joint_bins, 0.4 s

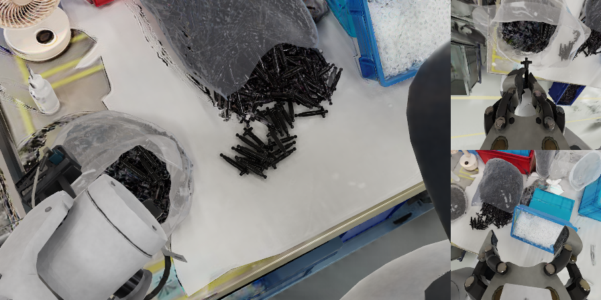R joints -60 -23 102 -123 -14 12 80, 450 -333 259, 75 24 -62, 31 -95 1, 121. L joints 94 32 -115 -136 -81 52 -22, 329 213 177, 33 -13 -93, 26 -94 23, 5. Camera 91 210 843, 38 -20 -90, -47 -88 0

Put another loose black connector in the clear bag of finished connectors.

128 128 128 128 128 128 128 255 132 96 175 122 151 92 181 0
